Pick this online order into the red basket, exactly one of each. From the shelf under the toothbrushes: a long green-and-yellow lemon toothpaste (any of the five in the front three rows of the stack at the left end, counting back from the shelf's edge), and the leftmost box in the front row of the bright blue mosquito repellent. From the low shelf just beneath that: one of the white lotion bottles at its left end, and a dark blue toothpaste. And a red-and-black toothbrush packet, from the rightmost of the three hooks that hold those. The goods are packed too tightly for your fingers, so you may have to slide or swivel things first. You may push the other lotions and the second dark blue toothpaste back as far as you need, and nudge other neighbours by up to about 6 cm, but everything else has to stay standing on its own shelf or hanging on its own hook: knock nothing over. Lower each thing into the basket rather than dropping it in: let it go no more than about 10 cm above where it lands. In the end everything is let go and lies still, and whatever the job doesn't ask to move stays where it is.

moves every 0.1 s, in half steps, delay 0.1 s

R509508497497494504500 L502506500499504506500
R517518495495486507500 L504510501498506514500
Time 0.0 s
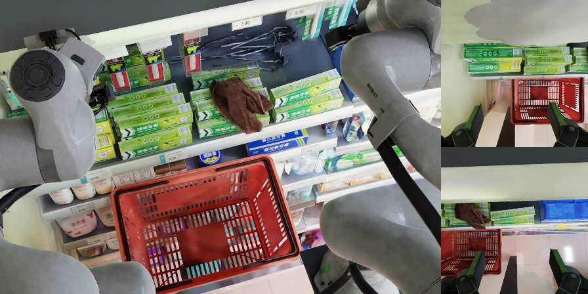C560 R567715433488587547596499526088e593671284 L433717395488588545596498529088e457670247

R530536489493472515500 L506520501496514526500
R536550482490462521500 L506526503494520537500
R532558477491454527500 L506528503493524543500
R522560475491452529500 L505530505491526543500
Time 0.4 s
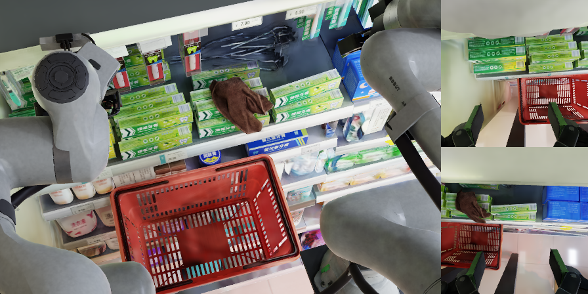C560 R574721431476588541592507539088e598672285 L435721394478588543597513522088e458670247

R514562476495450530500 L505530505491528543500
R510562475497450530500 L505528507491530543500
R514566478499450528500 L507530509489532541500
R518570481502450527500 L508532512487534540500
